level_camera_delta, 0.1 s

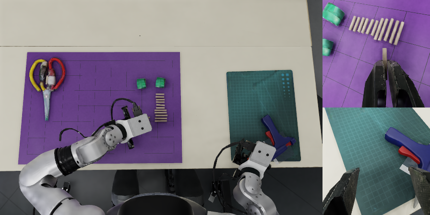R 281 793 34, 35 63 70, 92 -7 -39, 57. L -40 821 110, 52 75 40, 35 23 -91, 4. Camera 864, 2 98 18, 100 -2 0

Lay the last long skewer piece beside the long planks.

R528503489496523505501 L513500495505515500496
